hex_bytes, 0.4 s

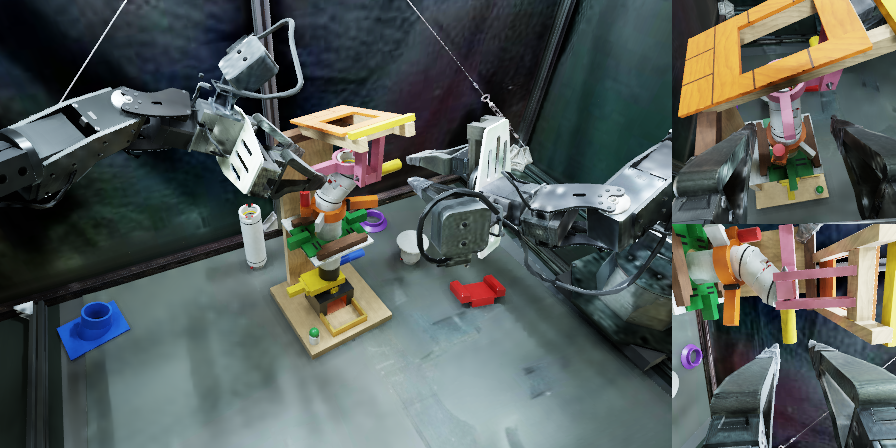R 101 330 458, -70 25 67, -11 -96 24, 22. L -32 332 472, 79 48 37, 43 -2 -90, 61. Camera 633, 1 67 74, 100 -1 0

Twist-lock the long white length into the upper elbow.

6AD895871857918A2DABA8097FC72B8008008001BE
